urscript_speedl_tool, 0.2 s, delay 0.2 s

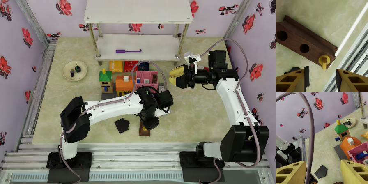R 141 654 442, -97 19 14, 21 41 89, 42. L 51 837 318, 8 100 5, 44 1 -90, 35. Camera 952, 0 87 49, 100 0 0

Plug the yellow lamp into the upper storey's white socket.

speedl(in_tool([0.008, -0.035, -0.013, 0.01, 0.18, 0.08]), a=5) # right
rq_move(141) # right
speedl(in_tool([-0.002, -0.002, 0.003, 0.00, -0.01, -0.01]), a=5) # left
rq_move(162) # left
